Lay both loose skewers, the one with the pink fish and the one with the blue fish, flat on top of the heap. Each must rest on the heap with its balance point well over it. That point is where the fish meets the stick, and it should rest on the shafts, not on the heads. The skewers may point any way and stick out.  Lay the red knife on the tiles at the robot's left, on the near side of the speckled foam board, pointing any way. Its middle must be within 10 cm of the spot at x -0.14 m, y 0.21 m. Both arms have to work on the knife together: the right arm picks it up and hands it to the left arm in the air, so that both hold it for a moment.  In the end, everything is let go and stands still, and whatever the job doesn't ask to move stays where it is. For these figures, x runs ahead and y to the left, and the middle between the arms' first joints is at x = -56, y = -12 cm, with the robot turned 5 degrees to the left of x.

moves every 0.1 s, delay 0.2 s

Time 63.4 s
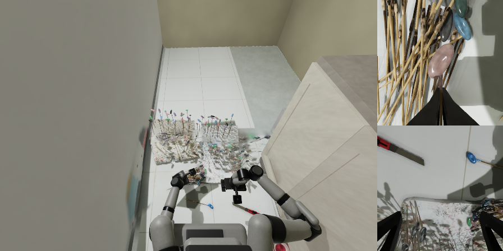C551 R563772340499600499400499498089e620713280 L496824376533593515539501408002e466755282

L499499502
L499499502
L499499502
hold
hold
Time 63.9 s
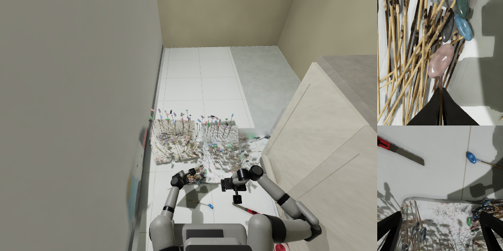C551 R563772340499600499400499498089e620713280 L496824376534593515540501408002e466755282

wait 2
L500504499
L501508498
L502511497500501500498
L503511498
